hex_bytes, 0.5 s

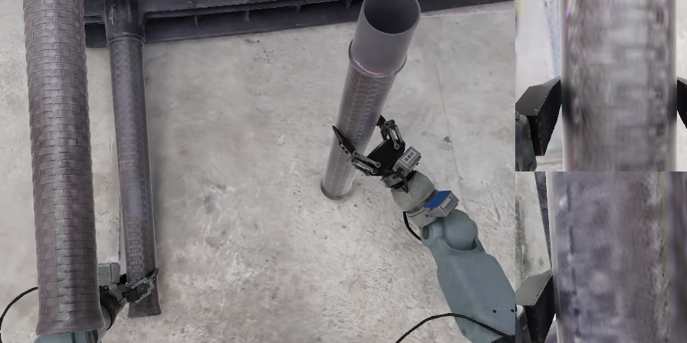R 170 1086 497, -66 -34 67, 72 0 70, 72. L -252 1401 267, 31 74 59, 92 -40 2, 67. Camera 1452, 0 94 34, 100 0 0

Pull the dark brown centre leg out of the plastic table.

85E7FB8357FE85C7F2B45800800800800800800BDE
